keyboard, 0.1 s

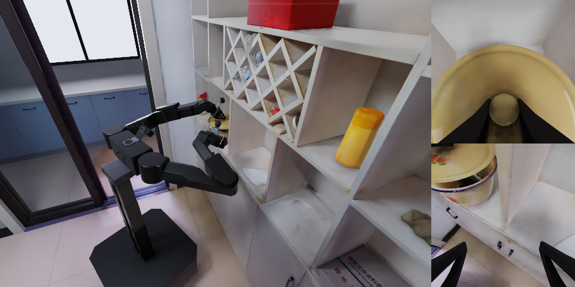R 25 695 1044, 47 58 67, 82 0 -57, 89. L 55 679 1324, 73 65 21, 27 1 -96, 32. Base. Camera 440, 0 56 83, 100 0 0

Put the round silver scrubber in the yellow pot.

L> d3 f1 w4 x20
